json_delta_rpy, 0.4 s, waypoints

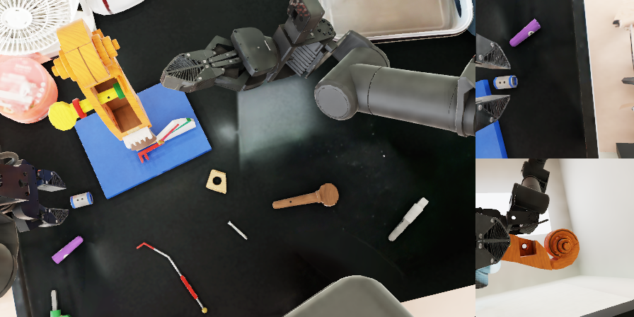R 456 -29 220, 7 91 41, 99 -3 -11, 1. L 403 220 65, -4 -15 -99, 95 -31 1, 36. Camera 190 1 928, 16 -8 -98, -46 -89 0

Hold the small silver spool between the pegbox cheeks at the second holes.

{"right": {"position": {"x": -0.2, "y": 0.0, "z": 0.0}, "rotation": {"roll": 0.0, "pitch": -0.1, "yaw": -0.1}, "grip": 0.02}, "left": {"position": {"x": -5.4, "y": -22.9, "z": 14.3}, "rotation": {"roll": -6.0, "pitch": 2.0, "yaw": 5.3}, "grip": 0.33}}
